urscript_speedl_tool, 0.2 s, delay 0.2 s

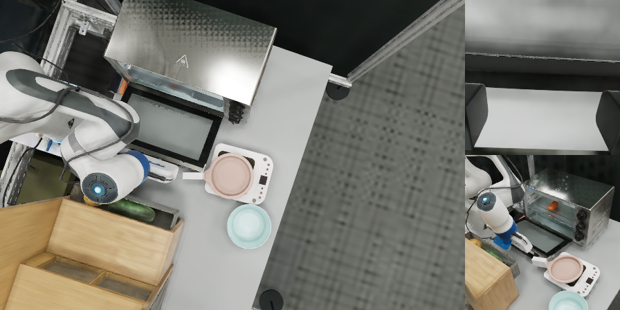R -242 880 27, 8 97 25, -95 -1 32, 45. Camera 941, 0 100 4, 100 0 0

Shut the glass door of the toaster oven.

speedl(in_tool([-0.060, -0.001, -0.062, 0.01, -0.11, -0.02]), a=5)
rq_move(113)
